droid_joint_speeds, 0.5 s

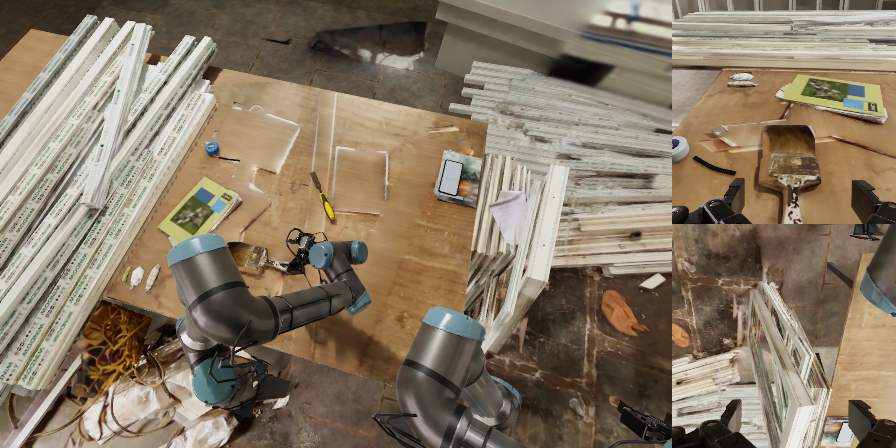R joints -16 -125 103 -59 -63 -108, 197 -595 522, 48 1 -88, -1 100 0, 88. L joints 46 -69 114 -88 -55 29, 442 323 174, -2 83 -56, 100 3 0, 87. Camera 60 33 1358, 41 11 -90, 27 -96 0

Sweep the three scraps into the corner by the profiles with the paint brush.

[0.00, 0.00, 0.00, 0.00, 0.00, 0.00, 0.00, 0.00, 0.00, 0.00, 0.00, 0.00, 0.00, 0.00]
